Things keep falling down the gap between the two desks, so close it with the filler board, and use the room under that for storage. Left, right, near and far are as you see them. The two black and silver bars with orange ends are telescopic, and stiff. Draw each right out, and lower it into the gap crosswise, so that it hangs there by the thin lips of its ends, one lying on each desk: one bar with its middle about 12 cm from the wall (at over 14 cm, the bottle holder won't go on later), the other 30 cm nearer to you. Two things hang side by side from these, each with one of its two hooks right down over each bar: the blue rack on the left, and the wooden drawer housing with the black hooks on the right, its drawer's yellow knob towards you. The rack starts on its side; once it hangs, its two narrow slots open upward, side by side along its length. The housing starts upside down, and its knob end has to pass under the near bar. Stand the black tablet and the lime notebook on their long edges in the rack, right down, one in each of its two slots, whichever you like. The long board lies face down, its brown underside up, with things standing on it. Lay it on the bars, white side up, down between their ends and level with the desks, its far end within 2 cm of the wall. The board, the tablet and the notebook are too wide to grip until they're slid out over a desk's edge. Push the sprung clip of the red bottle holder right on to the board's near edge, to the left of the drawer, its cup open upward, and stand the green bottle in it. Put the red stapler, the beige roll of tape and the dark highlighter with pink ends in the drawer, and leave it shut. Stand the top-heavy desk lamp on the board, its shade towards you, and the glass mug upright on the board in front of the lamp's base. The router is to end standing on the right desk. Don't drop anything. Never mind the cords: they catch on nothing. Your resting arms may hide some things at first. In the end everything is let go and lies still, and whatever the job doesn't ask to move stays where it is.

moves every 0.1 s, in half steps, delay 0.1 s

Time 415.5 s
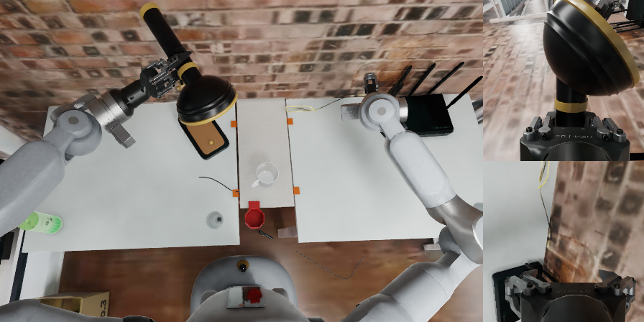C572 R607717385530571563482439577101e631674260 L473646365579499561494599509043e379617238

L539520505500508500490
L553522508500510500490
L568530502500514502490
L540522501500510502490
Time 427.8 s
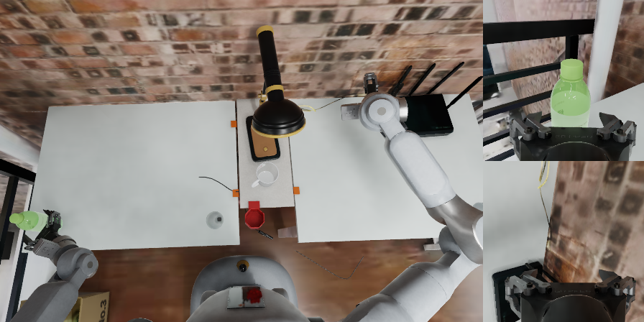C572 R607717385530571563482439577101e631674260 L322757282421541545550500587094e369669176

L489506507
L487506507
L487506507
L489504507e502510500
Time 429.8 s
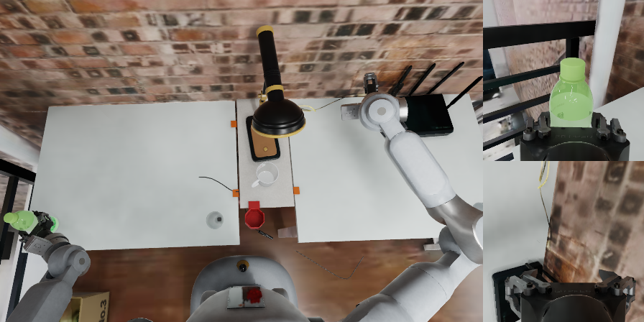C572 R607717385530571563482439577101e631674260 L318749283421542545550501587061e370670172

L506480503
hold
hold
hold
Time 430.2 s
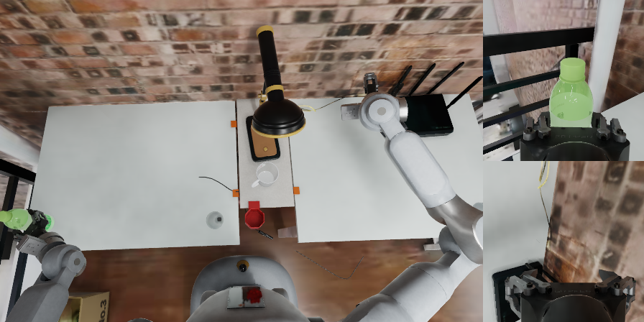C572 R607717385530571563482439577101e631674260 L319746283421541545550500587061e371669170

hold
L516496525500508502490e493496513
L566484591500530504490e481488538
L644472671501562508490e466476573
L736472713501590510490e460468604
L665488627500558504490e475480568
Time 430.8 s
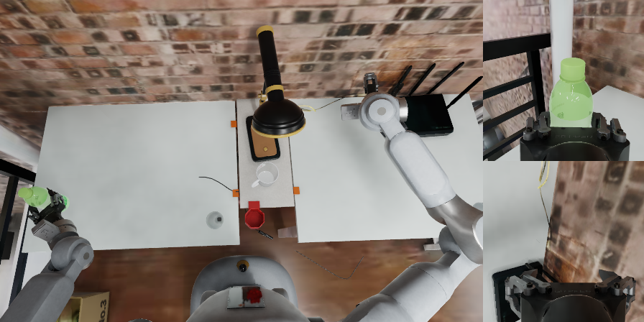C572 R607717385530571563482439577101e631674260 L339742308437538568574503567061e367666179

L718498611498566502490e479482582
L845508622496602504490e476478628
L765502579498574500490e486486593
L768516516494572497490e495492591
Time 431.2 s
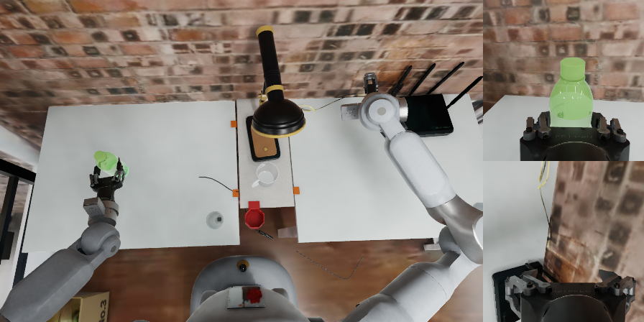C572 R607717385530571563482439577101e631674260 L393741334484537591599506515061e362662201

L869524476492602497490e501494630
L769510472496572494490e504500594
L719512428494562495490e510504579
L760514386494578495490e518510599
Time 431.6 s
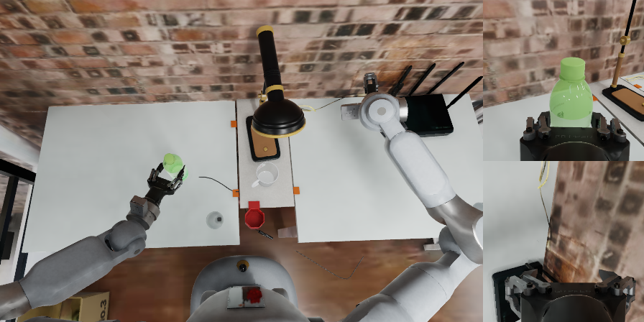C572 R607717385530571563482439577101e631674260 L449744330534541585592503461061e363661220

L752504365493576491490e522512599
L639502408496544494490e517510557
L549500464498516498490e506504522
L509500493
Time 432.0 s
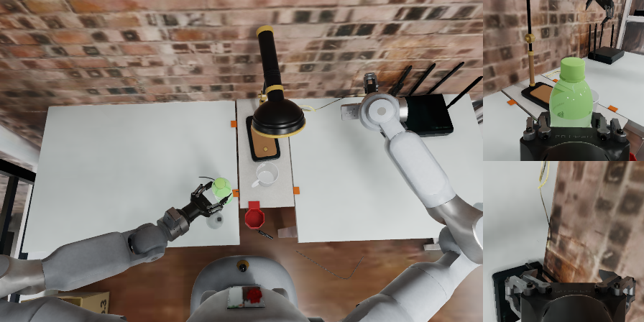C572 R607717385530571563482439577101e631674260 L488745310567541562569498427061e366663235

hold
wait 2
L539510481500514502490e510508529
L621534432500542506490e537534587
L680546389500562506490e562562623
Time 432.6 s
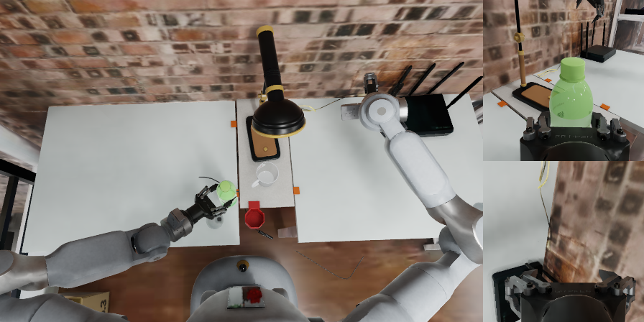C572 R607717385530571563482439577101e631674260 L496747305572542555562499421061e368665239

L650534399498550500490e560560597
L565514457500520498490e529530542
L510506495
L496502504
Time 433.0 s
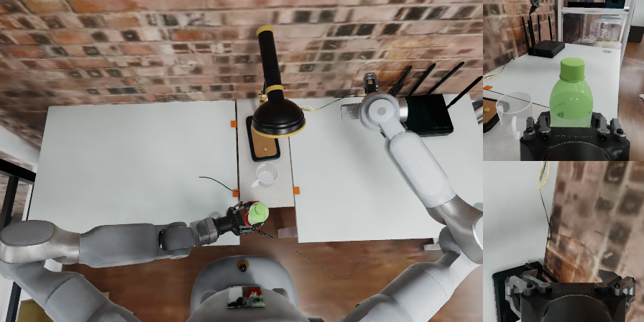C572 R607717385530571563482439577101e631674260 L519752290584543534538499407061e377673255

L498502502
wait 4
L496500502
L492498503
L494518502
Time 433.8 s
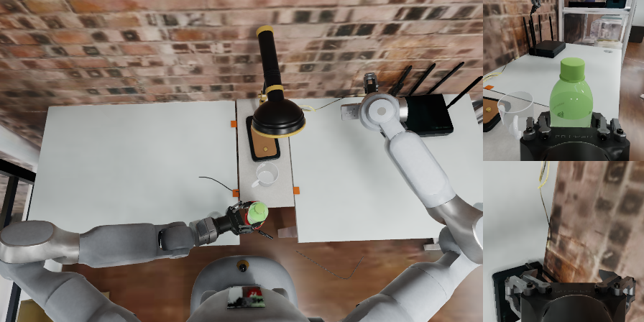C572 R607717385530571563482439577101e631674260 L518753290584543534538499408061e377673255

L498538502
L498554500
L498550502
L498534502
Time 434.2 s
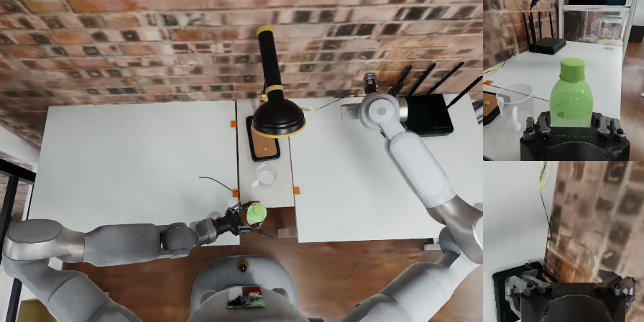C572 R607717385530571563482439577101e631674260 L518760291584543534538499408061e378676257

L500526500
L502524500
L500524500
L500518502
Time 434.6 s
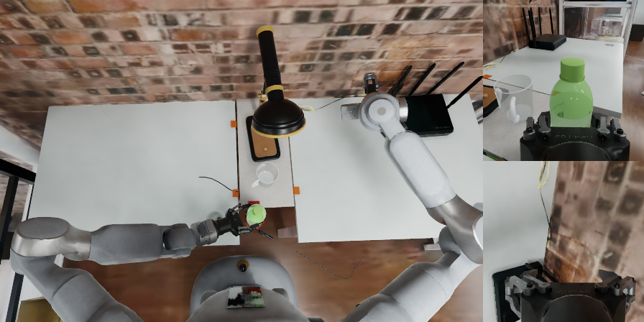C572 R607717385530571563482439577101e631674260 L518765291584543534538499408061e380679258

L500516500
L502514500
L500516500
L502514500
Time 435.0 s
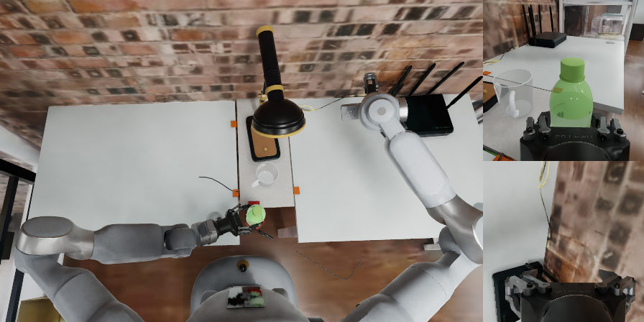C572 R607717385530571563482439577101e631674260 L518768291584543534538499408061e381680259

L500510500
L502504500
hold
hold
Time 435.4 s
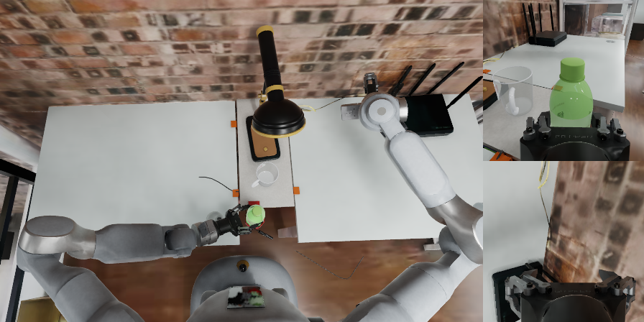C572 R607717385530571563482439577101e631674260 L518770291584543534538499408061e381681259

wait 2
L500500500500500500525
L500500500500500500525
L500500500500500500522
L500500500500500500507
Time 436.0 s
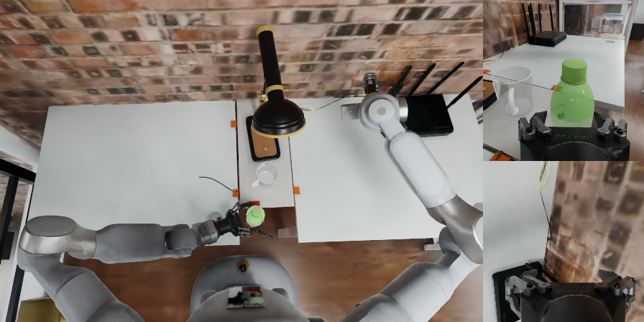C572 R607717385530571563482439577101e631674260 L518770291584543534538499408081e381681259

hold
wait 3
L475488490
L452476480
L450472480
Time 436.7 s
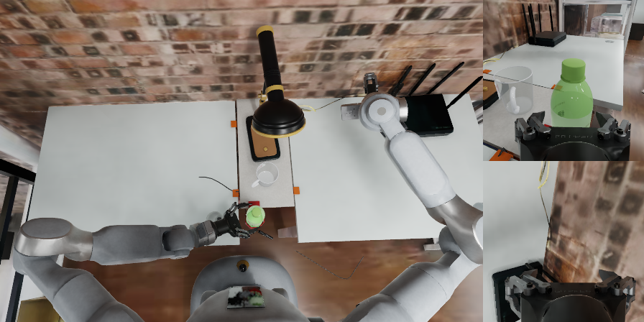C572 R607717385530571563482439577101e631674260 L514769290583543534538499408085e379680257

L477478486
L481482490
L477482488
L475484490
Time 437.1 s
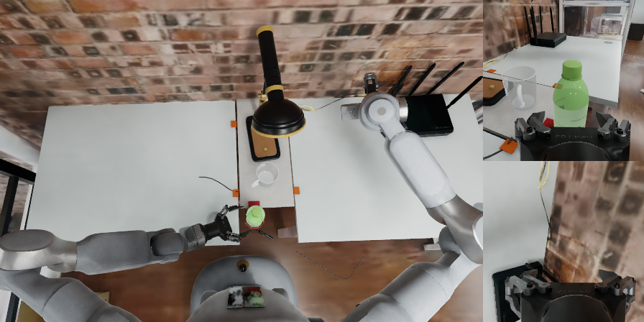C572 R607717385530571563482439577101e631674260 L508766287583543534538499408085e373675250

L481486490
L485488493
L488490495
L490488495
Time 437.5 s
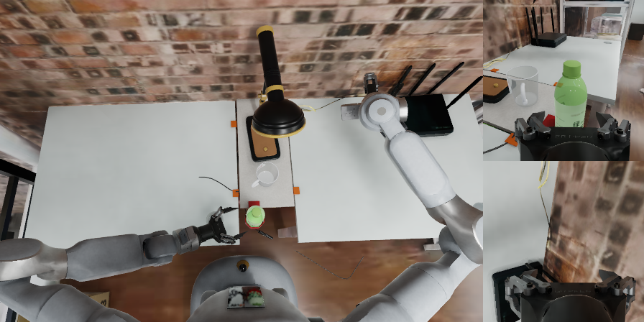C572 R607717385530571563482439577101e631674260 L504764285583543534538499408085e370672244

L489490493
L490490495
L492492497
L498494498
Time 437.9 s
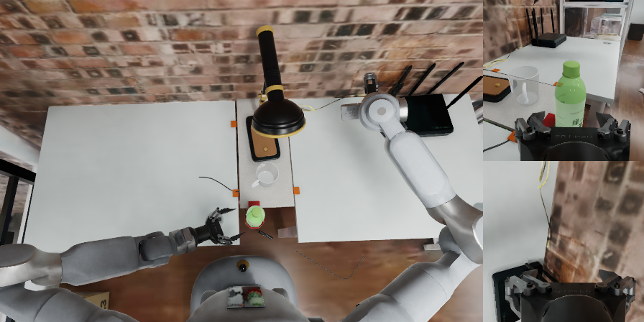C572 R607717385530571563482439577101e631674260 L501762284583543534538499408085e369671241

L500496498
L500496500
hold
hold
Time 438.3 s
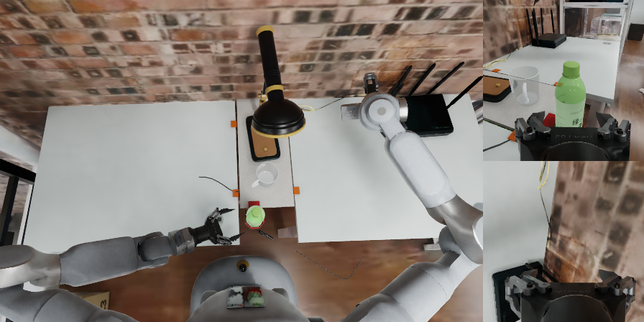C572 R607717385530571563482439577101e631674260 L501762284583543534538499408085e369671241

hold
hold
hold
hold
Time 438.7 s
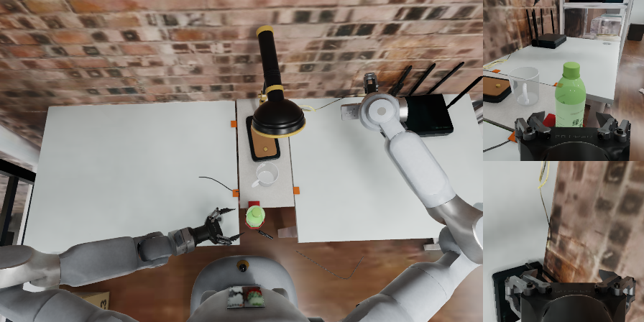C572 R607717385530571563482439577101e631674260 L501762284584543534538499408085e368670241

hold
hold
hold
hold
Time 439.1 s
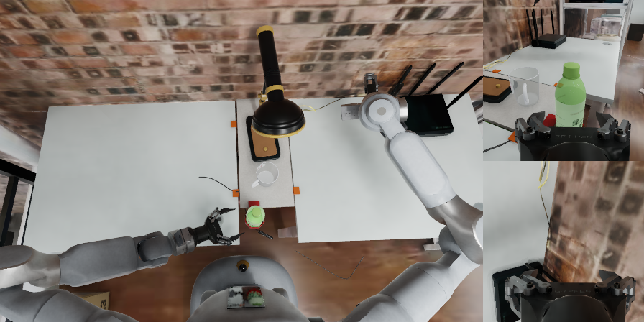C572 R607717385530571563482439577101e631674260 L501762284584543534538499408085e368670241

done
